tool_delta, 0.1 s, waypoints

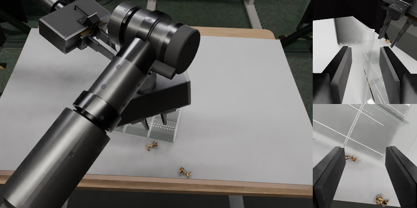R 8 513 386, 14 97 21, 95 -19 25, 32. L -88 443 533, 78 25 -57, -58 -8 -81, 23. Camera 585, 2 76 65, 100 -2 0

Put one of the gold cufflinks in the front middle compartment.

R459529509507496471500 L501501500499500501499
